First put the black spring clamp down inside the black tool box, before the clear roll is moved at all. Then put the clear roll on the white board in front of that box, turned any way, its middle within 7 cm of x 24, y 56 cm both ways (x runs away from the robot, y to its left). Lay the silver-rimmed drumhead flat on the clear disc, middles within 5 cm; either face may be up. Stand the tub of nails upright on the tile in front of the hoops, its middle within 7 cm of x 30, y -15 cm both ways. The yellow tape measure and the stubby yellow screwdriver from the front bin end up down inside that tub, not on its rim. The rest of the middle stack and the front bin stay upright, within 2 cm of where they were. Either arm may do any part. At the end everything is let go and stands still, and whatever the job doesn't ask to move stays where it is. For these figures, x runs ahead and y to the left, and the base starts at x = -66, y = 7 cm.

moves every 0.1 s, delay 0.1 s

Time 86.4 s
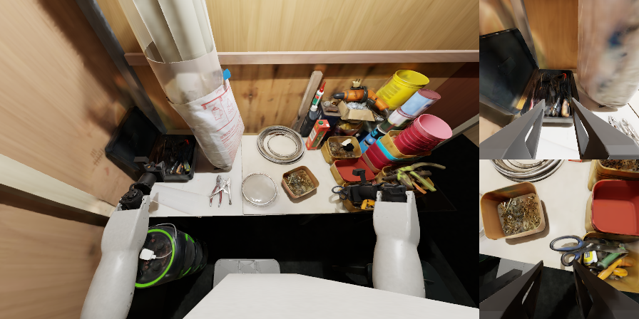C556 R633680327487589545598505519050e595648205 L403652350497531595600500504044e422642190 E500556

R528496503495501500500
R528495502494500500500e516494519
R533498499491501500500e518492523
R536499501491502500500
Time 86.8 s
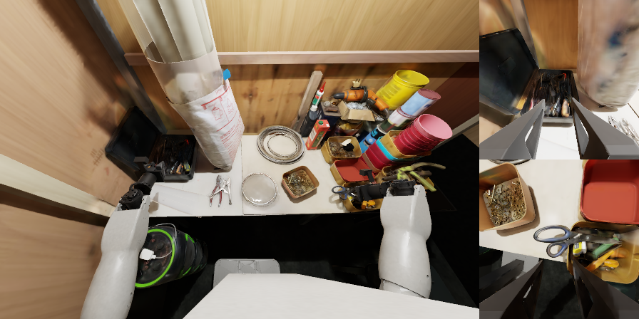C556 R645683324485594531598510517050e600646214 L403652350497531595600500504044e422642190 E500556

R526498501494500500500
R520502502496500499500
R512509503
R507509505499500500500e491500517
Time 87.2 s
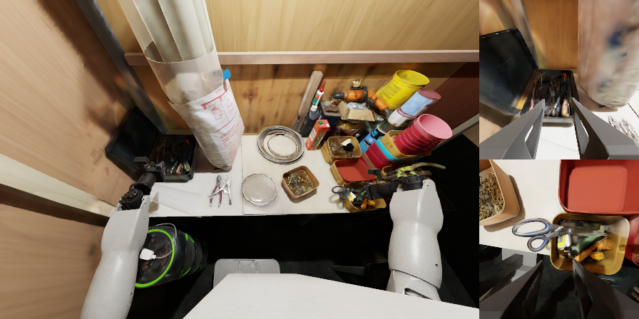C556 R656683324486596524598510515050e607644219 L403652350497531595600500504044e422642190 E500556

R503511503e486502517
R499508504499500502500
R500505504
R503504503
